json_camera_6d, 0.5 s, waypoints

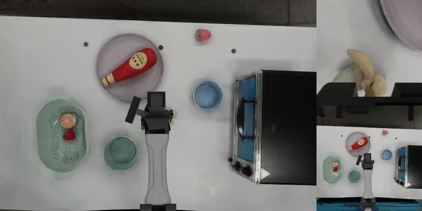R 39 51 998, 2 -8 100, 35 -93 -8, 14. Camera 1046, 2 -2 -100
{"arm": {"position": [0.039, 0.051, 0.998], "rotation": [-0.937, -0.349, -0.007, 0.348, -0.934, -0.082], "gripper": 0.014}}

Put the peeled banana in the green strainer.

{"arm": {"position": [0.041, 0.043, 0.927], "rotation": [-0.937, -0.348, -0.027, 0.349, -0.932, -0.101], "gripper": 0.000}}
